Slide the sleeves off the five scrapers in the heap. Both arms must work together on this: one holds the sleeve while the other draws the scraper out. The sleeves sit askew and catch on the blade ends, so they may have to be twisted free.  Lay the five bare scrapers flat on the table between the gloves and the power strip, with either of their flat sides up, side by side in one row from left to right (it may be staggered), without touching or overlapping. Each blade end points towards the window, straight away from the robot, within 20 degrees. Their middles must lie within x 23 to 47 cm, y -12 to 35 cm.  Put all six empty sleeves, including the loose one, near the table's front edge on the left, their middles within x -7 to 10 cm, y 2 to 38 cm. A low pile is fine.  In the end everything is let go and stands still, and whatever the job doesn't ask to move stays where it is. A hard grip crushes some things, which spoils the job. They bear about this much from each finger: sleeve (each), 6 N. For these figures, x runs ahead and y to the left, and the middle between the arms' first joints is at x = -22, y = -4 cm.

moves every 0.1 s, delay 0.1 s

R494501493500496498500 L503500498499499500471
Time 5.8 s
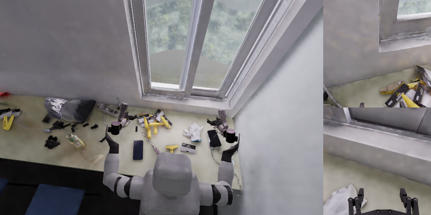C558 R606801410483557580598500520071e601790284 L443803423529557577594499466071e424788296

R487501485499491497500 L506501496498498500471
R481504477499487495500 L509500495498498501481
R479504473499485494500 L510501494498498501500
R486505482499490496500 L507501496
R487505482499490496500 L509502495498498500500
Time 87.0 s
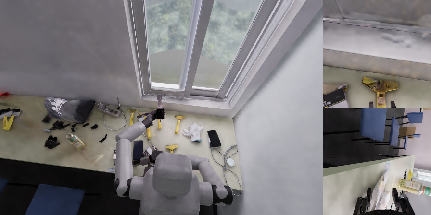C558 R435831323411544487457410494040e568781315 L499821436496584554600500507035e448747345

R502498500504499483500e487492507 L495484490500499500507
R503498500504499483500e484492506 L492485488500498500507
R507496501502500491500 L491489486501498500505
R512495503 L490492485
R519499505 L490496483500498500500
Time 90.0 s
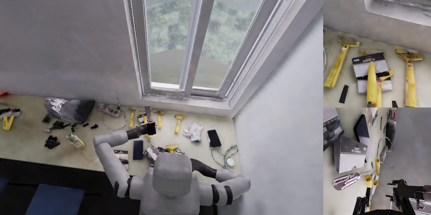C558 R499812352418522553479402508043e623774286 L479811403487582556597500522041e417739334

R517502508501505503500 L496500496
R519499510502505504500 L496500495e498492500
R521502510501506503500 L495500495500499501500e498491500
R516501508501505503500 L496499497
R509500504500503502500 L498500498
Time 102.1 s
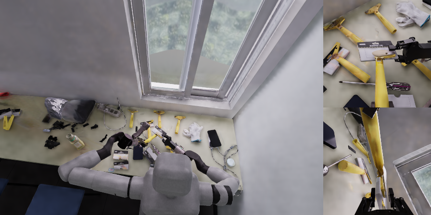C558 R503814379427500569531411533025e609785288 L475804362541586531570492429028e388728293

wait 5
R500500500500500500506
R500500500500500500506
hold
hold
hold
hold
R500500500500500500492
R500500500500500500492
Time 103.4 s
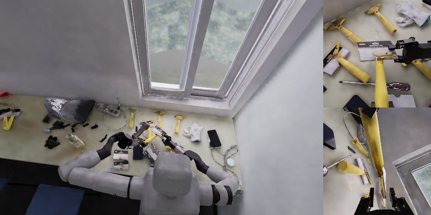C558 R503814379427500569531411533029e609785288 L475804362541586531570492429028e388728293

R500500500500500500495
hold
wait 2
L503497499498498504490
L505493499496496507490
L507490500495498509490
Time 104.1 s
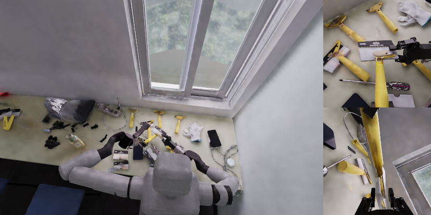C558 R503814379427500569531411533025e609785288 L475803361538588530573492432028e389727296

L507489502494499509490
L507489503494499508490
L506489504494498508490
L507489505494498508490
L507490505495499508490
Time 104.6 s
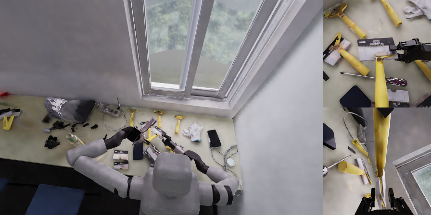C558 R503814379427500569531411534025e609785288 L478798361524595521577495436028e394723309

L508494505497497507490
L509497504499495505490e519474521
L510503509500497503490e518478518
L509507515
L510510517
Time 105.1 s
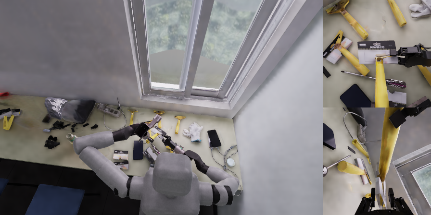C558 R503814379427500569531411533025e609785288 L483797364513598517581499441028e404713322

L511511516
L512511516
L513511516
L512510515
L510508513e513498511
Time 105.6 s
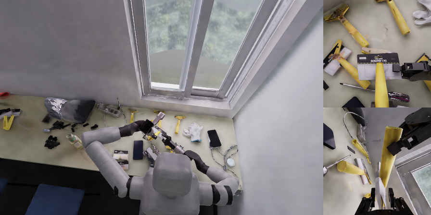C558 R503814379427500569531411533025e609785288 L488801371513598517581500441028e411714329

L507507510e511497509
L503504506
L503503506
L503504506
L504505506
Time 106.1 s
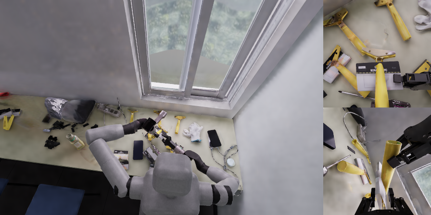C558 R503814379427500569531411533025e609785288 L492804376513598517581500441028e416714333

L504504505
L504504505
L504504506
L503502503
L502501501
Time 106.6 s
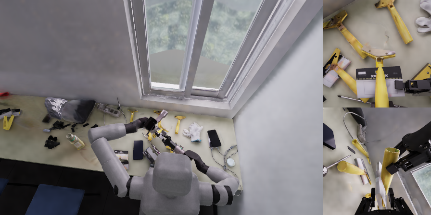C558 R503814379427500569531411533025e609784288 L494806379513598517581500441028e418715335

hold
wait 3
R506501503501496494500 L505506499505497496490
R511502505503492488500 L509513498510495492490
R515501509506491485500 L508520493510495491490
R513503508505491484500 L508522492510495492490
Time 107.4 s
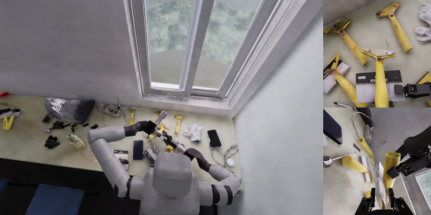C558 R504815380424506564522409534025e612782290 L496808380518595526583500444028e416717334

R512505506505492484500 L508526490509495492490
R510505505505492485500 L508528489508495492490e492530494
R507507503504493486500 L507530489507495492490e494531495
R507509503505494487500 L507529490507495492490
R505511501504495488500 L505529490507496494490
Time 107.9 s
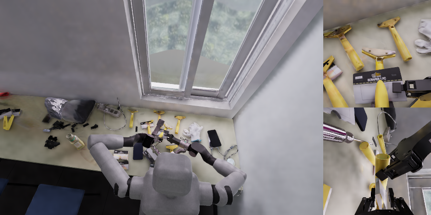C558 R510819381419525552488405528025e618774296 L502820378530583548588495453028e412731331

R505512501504496488500 L505530490506496494490
R503512500504496488500 L506531490506496494490
R501511499504496489500 L504531491506497495490
R498503499502497495500 L501522492502499498514
R496497499 L498512493498500501513e500510497
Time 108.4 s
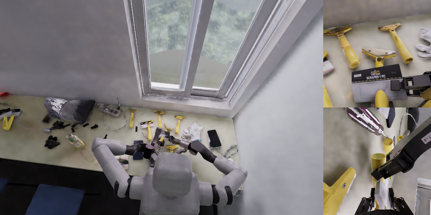C558 R512826381422540548466408521026e618771299 L505832376535571560590491458028e413743331

L500501499500500500510e498505497
hold
L498502499
L498502499
hold
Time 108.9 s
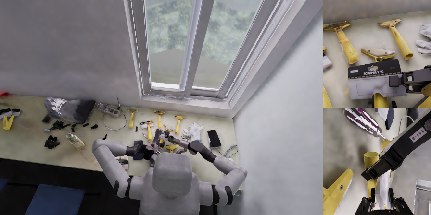C558 R511826381422540548466408521025e618771299 L505834375536572560590491458039e413744330

L497491498499500502500
L495482496498500503500
L495469497497500503500
L493464497497500503500
L497471501499501502500
R498500495 L505481514498501503500
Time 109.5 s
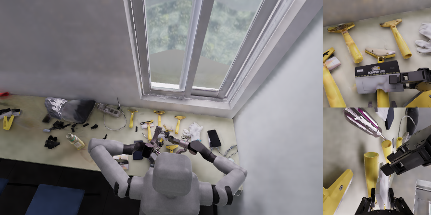C558 R511826381421540548466408521025e618771299 L501824373531577556591494458039e410738329

R496500489 L511485527496500505500e515496514
R495501487 L514484531498501504500e517497515
R496502485 L516493530498501503500
R495501483 L517501531498500504500
R494499485 L514501525
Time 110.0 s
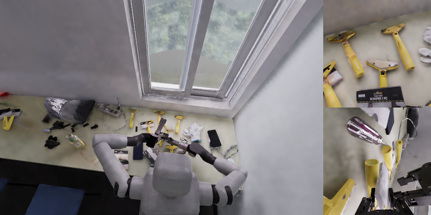C558 R509826376422540548466408521025e619772297 L506819384525583551591499458039e416736335

R493499485 L513509518499501501500
R494501482 L512517516
R496502486 L508513509
R500502494 L505514505
L506517505
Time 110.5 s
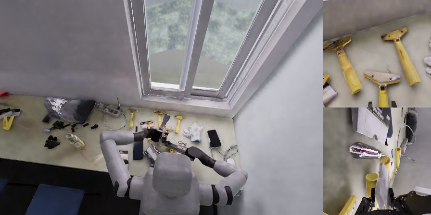C558 R505826369421539547466408521025e619773295 L511824393523583550591500458039e425738340

L506518504e510515502
L504511502e506512501
L505509501
L506508502
L505508502
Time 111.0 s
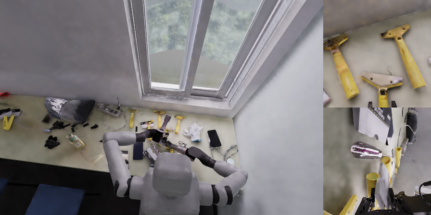C558 R506826369421540547466408521025e619772295 L513830395523584550591500458039e428742340

L503508502
L503508502
L504508501
L504507501
L503505500
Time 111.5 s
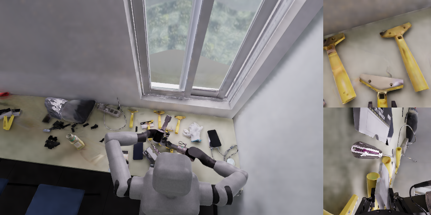C558 R506826369421540547466408521025e620772295 L514834396523584550591500458039e430744341

L502502500499500500461
L502501500499500500461
L502500500500500500474
L502500499500500500479
L502500499500500500479
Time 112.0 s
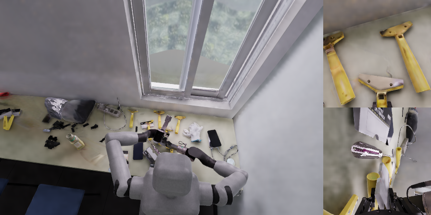C558 R506826369421540547466408521025e620772295 L514835396523584549591500458022e431744341

L501500499500501500479
hold
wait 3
R503500499 L501491504
R506500497 L503483508
R505489497 L506474514
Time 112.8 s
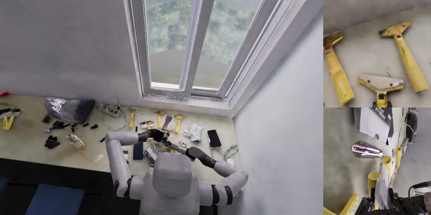C558 R507826369422540548466408521025e620772295 L515834396523584549590500457022e432743341

R502479498 L508470516
R500478501 L512474525
R500483502 L514481532
R500491501 L510490521e512503504
R501494502 L510494521e514506504
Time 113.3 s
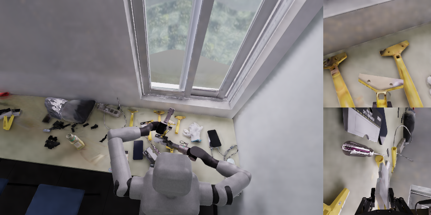C558 R507819368421540547466408521025e623769294 L519823406523584549590501457022e436739344

R501496501 L513498527
R500497501 L512497523
L506497516501493500490
L502499514500487500490
R492496498501499500500 L499502506500484499490
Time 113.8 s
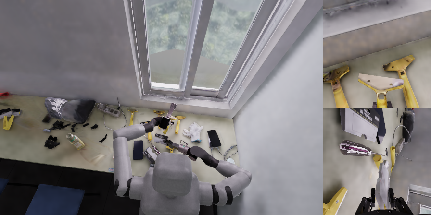C558 R508818368421540547466408520025e623769294 L523822416519584551593501463022e444741346

R484494494501497500500 L495504499500482499490
R473491487500494501500 L494510495500485499490
R468490485500493501500 L497515495500488499490
R476491489501495501500 L498512496499493500490
R476493489501495501500 L501511497499497500490e504512497
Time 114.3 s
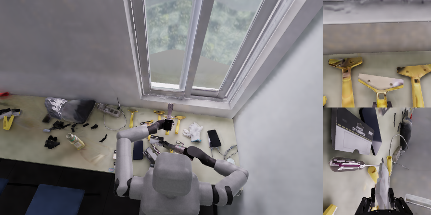C558 R498815364418539542465408518025e619771297 L519826417506584554599501488022e448746345

R471494486500493501500 L501512500e504512497
R467493484500493501500 L500516498
R468495485501493501500 L501514499
R467497484501493501500 L501514499
R467498484501493501500 L501515499
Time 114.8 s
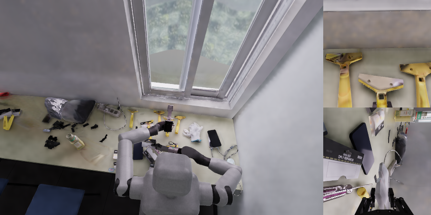C558 R484812357414538533465407513025e612774302 L519832416505584554600500490022e450750344

R466498483500493501500 L501509500500499500515
R466500482500492500500 L500503500500499500515
R467500482501492500500 L501500500500500500512
R467499483501493501500e475510506 L500498499
R467499483500493501500e474510505 L500496499
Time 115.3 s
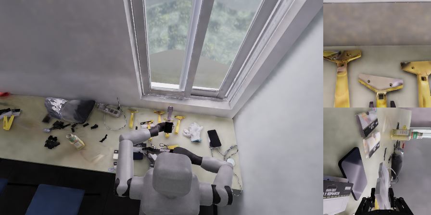C558 R467811349410537522464407507025e602778308 L520835416505584554600501491034e451752344

R467500482500493501500 L500495500
R467500483501493501500 L500493500
R466500482501493501500 L500492499
R468499484500493501500 L500492499
R468500483500493501500 L500490499
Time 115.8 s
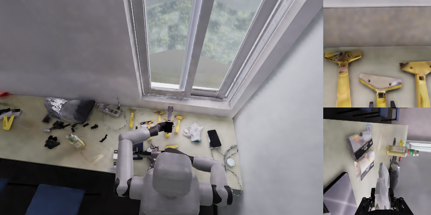C558 R451812340407535512465406502025e589782311 L520832416505584554600501491035e450751344

R467501483501493501500 L500488499
R479500488501496500500 L500491500
R485505493500497500500 L500490499
R485511494 L500487498
R486515494500498500500 L500482498
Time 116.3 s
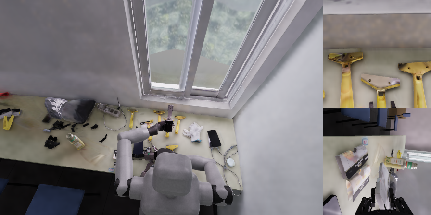C558 R439813335406535504465406499025e578782313 L519827415504584554600501491035e448749345

R489517495 L500481498
R492520498 L498480496
R493520497 L497480494501499499500
R498514498500499492519 L493482491501498499507
R502508498499500484519 L490485487501497500507
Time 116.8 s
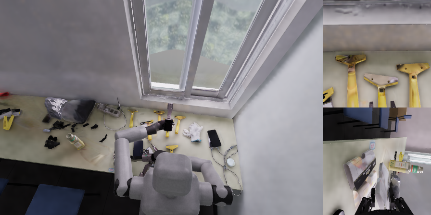C558 R435821334406534503466406499025e573784312 L519819413504584554600501491035e445745345

R502499500499500482513 L487490485502497500505
R502497499499500482500 L487495483502498499500
R504497500500500484500 L484500483502497500500
R506497499500500486500 L483503482501497500500
R511497500500500493500 L485504481501498500500
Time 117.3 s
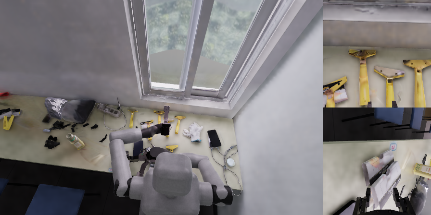C558 R439826333424565502435424502043e568779317 L511814405502582558600500497041e436744343

R514495500 L484504482502497500500
R519496501500501501500 L484505481502497500500e487492497
R518492501500502502500 L483504481501497501500e488488498
R516481500501505504500 L484501483502498501500
R516473501503507506500 L484502483502497500500
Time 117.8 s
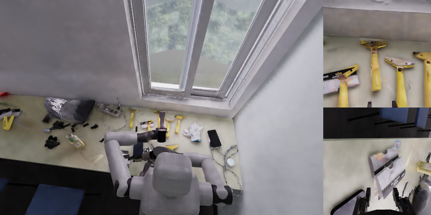C558 R446822334425566505434425503043e575778318 L503816396499580561600501502041e429742340

R522475503503508508500 L485504484501497500500
R529483508503509509500 L487504485e494489499
R529489508502509508500 L489503487501498500500e497485501
R530495509502508507500 L490500491
R532498512502508507500 L490501490501498501500
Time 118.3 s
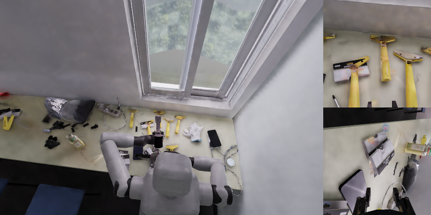C558 R459812337419554520446416508043e591780311 L496817389496578562600500506041e424739339

R535502514502508507500 L489501490
R523502509502505505500 L494501492e501487502
R524503509501506504500 L493502492501498500500e502484504
R529500512502508507500 L493499493
R535503514503509507500 L492501490501499500500
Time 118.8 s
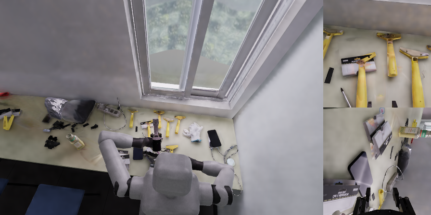C558 R473811343416543533457410510043e605780302 L492818384494577563600500509041e423735339

R524503508501505504500 L493501494
R523502508501505504500 L494501494501499500500e504486504
R515499506501504504500 L496501496e506486505
R507502503
R500499500
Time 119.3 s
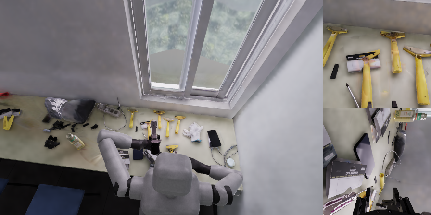C558 R484812347417536542465407511043e615778294 L489818382493576565599500510041e423731339

hold
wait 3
R508501500497500500500
R517502499494501500500
R527503502491503501500 L498500498500499500494
R532503503488503501500 L497501496500499501494e506487504
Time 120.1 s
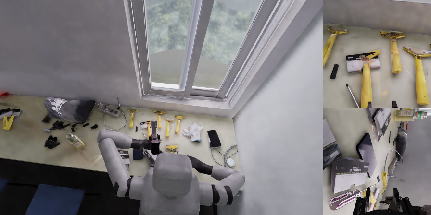C558 R489812346417538540467407517043e618775293 L489818382493576565599500510041e423731339

R533504512486504501460 L495501495e507485504
R532504519485504501460 L496498497
R521503517492503500470 L497500498
R516502523493503499489 L496500497501499500500
R514502527488503500500 L495500496e502493501
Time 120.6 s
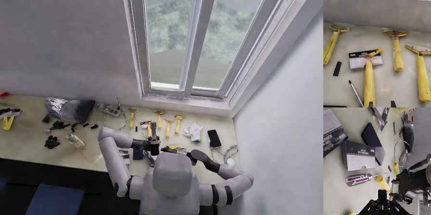C558 R502814351417544535471413540000e625769290 L488818380492576565599501511036e425727340

R514500530491503500500 L495501495e503491501
R512500529491502501500 L496499497
R513501531488503501500 L495500495500499500500
R513500530491503500500 L495501496
R510499526493502501500 L495501496501499500500
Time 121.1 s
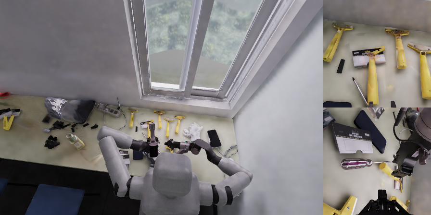C558 R509815365418550530474423558000e623768295 L486818377492576565599500512036e425725340

R509500523492502501500 L495500496
R508500521493502500500 L495501495
R506499517495502500500e493503506 L496501497e502496501
R503499510e495504502 L497500498e504495502
R502500507497501501500 L498499499501499500500
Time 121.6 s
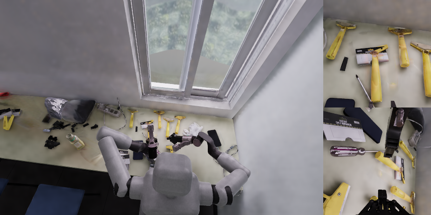C558 R514815375419552527477430568000e621768299 L484819375491575565599500513036e425725340

R502502506496500501500 L498500499
R503500508 L498501498
R502499508498501500500 L498501497
R502500508497501500500 L498501497
R502500508497500500500 L497501498
